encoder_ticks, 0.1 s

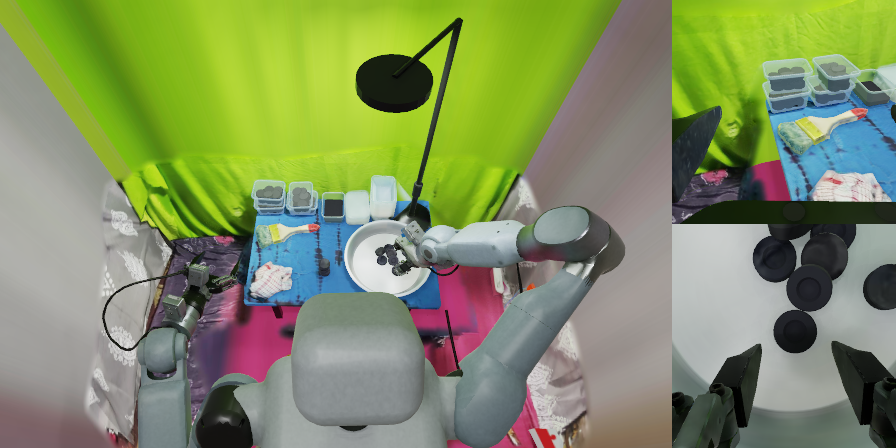R joints 63 55 -129 109 120 -21 7, 466 -190 49, 25 19 -95, 59 -81 -1, 48. L joints 99 -62 -73 -135 -39 34 25, 423 327 248, 93 -26 -26, -27 -96 -1, 101. Camera -104 22 1216, 54 -1 -84, -3 -100 -1
2766,2670,581,3292,3416,1809,2123,48,3177,1339,1221,515,1604,2438,2332,101

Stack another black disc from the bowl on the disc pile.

2728,2685,591,3270,3423,1824,2130,48,3177,1339,1221,515,1604,2438,2332,101
